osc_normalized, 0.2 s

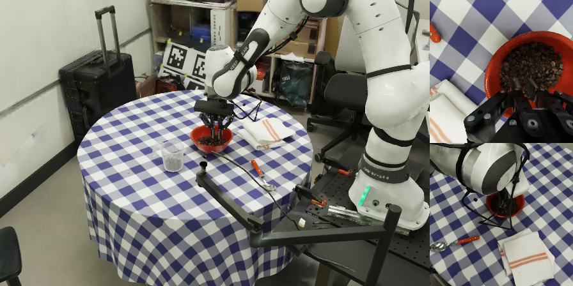R 595 17 60, 1 1 -100, 91 42 1, 14. Camera -197 1018 855, 52 -65 -55, -78 -62 0

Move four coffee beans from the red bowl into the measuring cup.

[0.042, 0.199, 0.146, 0.000, 0.000, 0.000, 0.99]
